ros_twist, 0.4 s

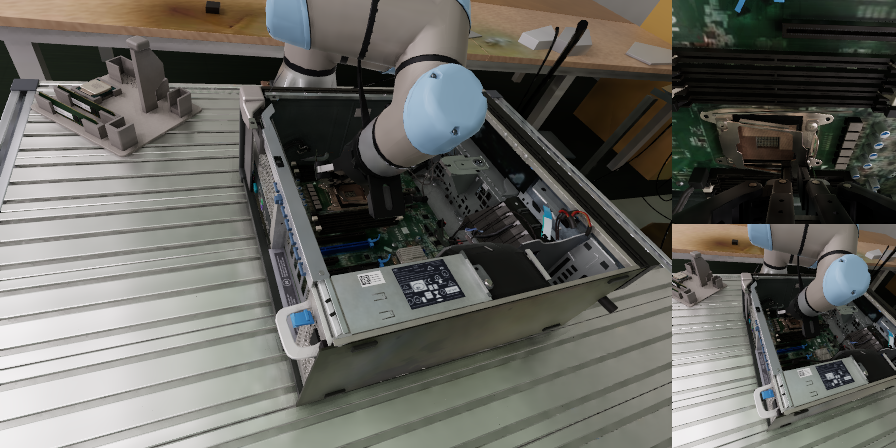R 316 -35 53, -58 1 -82, -1 -100 -1, 9. Camera 747 -278 470, -58 36 -73, 32 93 20

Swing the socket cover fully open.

twist: {linear: {x: -0.003, y: 0.018, z: 0.037}, angular: {x: -0.01, y: -0.17, z: 0.00}}
gripper: {position: 0.000}
